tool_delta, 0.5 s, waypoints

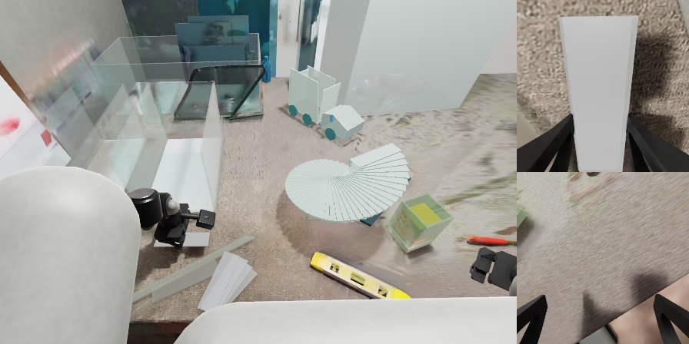R 495 552 211, 22 91 35, 85 0 -53, 89. L -230 634 367, 0 100 0, -2 0 -100, 43. Base. Camera 650, -1 71 70, 100 2 0

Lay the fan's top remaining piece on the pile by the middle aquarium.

R500499500501501499500 L500499499499500500512 B500500500
